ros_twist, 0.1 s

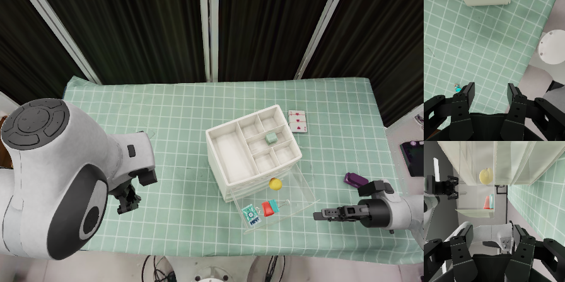R 307 -290 139, -7 100 -1, -1 -1 -100, 57. L 325 183 299, 1 -2 -100, -94 -35 -1, 46. Camera 202 -8 875, 39 3 -92, 5 -100 -2

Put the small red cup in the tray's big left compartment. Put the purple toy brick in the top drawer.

right_twist: {linear: {x: 0.032, y: -0.070, z: 0.011}, angular: {x: -0.02, y: -0.02, z: 0.05}}
right_gripper: {position: 0.058}
left_twist: {linear: {x: 0.000, y: -0.051, z: -0.008}, angular: {x: 0.05, y: 0.00, z: 0.15}}
left_gripper: {position: 0.046}
